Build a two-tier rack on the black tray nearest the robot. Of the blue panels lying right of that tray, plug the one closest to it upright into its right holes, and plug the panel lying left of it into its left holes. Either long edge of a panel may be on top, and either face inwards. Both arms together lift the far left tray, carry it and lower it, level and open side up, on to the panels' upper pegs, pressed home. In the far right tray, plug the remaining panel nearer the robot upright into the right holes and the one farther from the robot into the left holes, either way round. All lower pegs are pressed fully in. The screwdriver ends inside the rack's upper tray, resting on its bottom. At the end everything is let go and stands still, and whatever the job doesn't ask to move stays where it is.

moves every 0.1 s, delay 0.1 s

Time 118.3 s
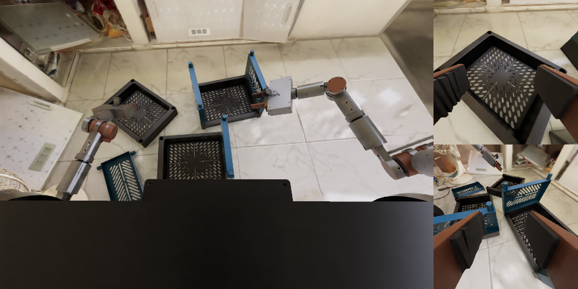C568 R538652362416551517520500598044e635625282 L385684383500567575600501498072e379638250 E500568

B505506490
B503503495
hold
hold
hold
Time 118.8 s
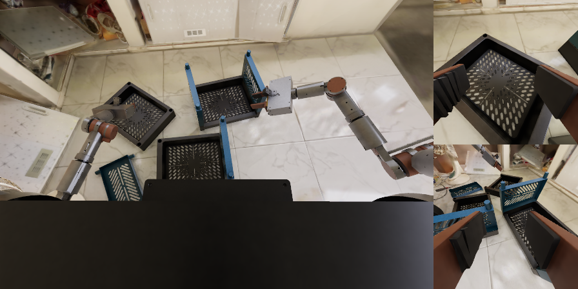C568 R538652362415551516519500598044e635625282 L384684381500567575600501499072e379638249 E500568

hold
L500501499500499499500e501500500
L499502497499497498500e501500500
L497505495497494495500e502500500
L496507493496491492500e503501501
L494509490495488491500e504501500
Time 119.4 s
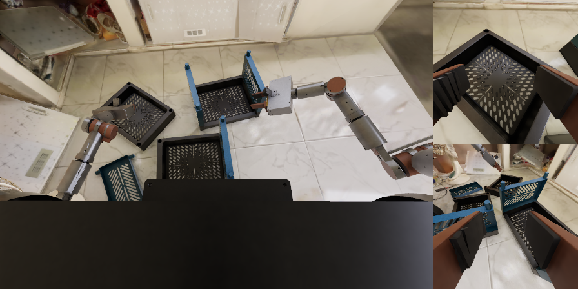C568 R538652362415551516519500598044e635625282 L383686379498570572600495508072e380638249 E500568

L494510488494486489500e504501501
L494512486493484487500e505501501
L493513483492481486500e506501501
L493513481492479486500e506501501
L494513479492477486500e506501500
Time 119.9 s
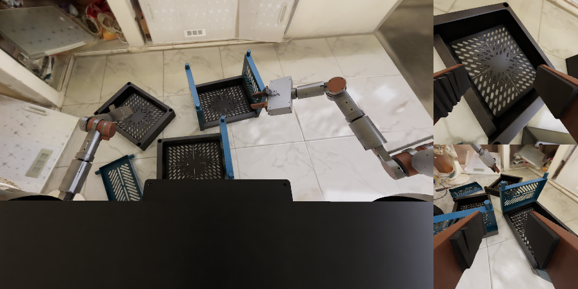C568 R538652362415551516519500598044e635625282 L379692371494580560588476541072e382639250 E500568

L495514477491475485500e507501501
L496514475491474485500e507501501
L498512474491474486500e508501501
L499511472490473487500e508501501
L500510472490472487500e507501502
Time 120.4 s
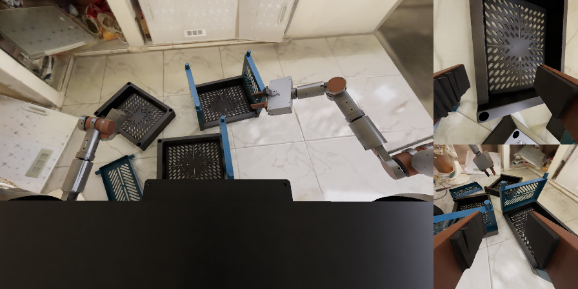C568 R538652362415551516519500598044e635625282 L377699357492591540548469582072e386639250 E500568

L501509471490472488500e507500501
L502508471491473489500e508500500
L503507472491474491500e508500500
L504506472490475492500e507500501
L505504474491476493500e506500501
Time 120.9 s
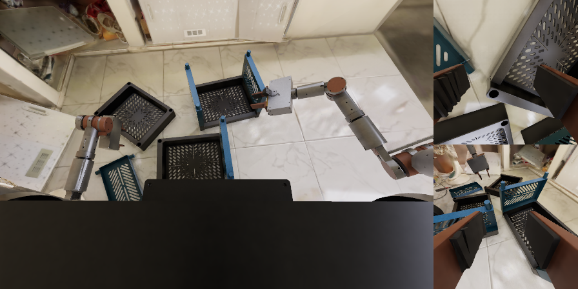C568 R538652362415551516519500598044e635625282 L378703341495598518497481598072e390639250 E500568

L505502476492477494500e506500500
L505501478492480496500e506500501
L505501481493483497500e505500501
L504501484494485497500e504500500
L504500487495488498500e503500500
